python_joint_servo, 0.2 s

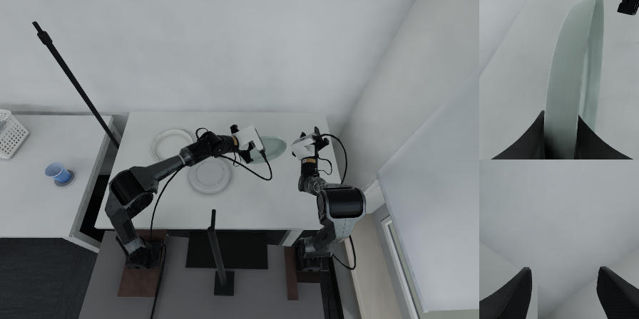R joints 4 91 -26 14 -60 -54, 403 -315 209, 99 -15 0, -10 -67 73, 49. L joints -48 103 -86 -6 28 26, 348 -92 209, 49 -56 -67, -86 -43 -28, 13. Camera -190 -47 964, 53 0 -85, 2 -100 1
right.servo_j([0.078, 1.581, -0.459, 0.242, -1.053, -0.938])
right.gripper.move(0.049)
left.servo_j([-0.845, 1.795, -1.502, -0.104, 0.484, 0.455])
left.gripper.move(0.013)

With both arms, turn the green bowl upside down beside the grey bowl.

right.servo_j([0.030, 1.652, -0.538, 0.290, -1.038, -0.957])
right.gripper.move(0.050)
left.servo_j([-0.862, 1.751, -1.440, -0.113, 0.404, 0.550])
left.gripper.move(0.000)
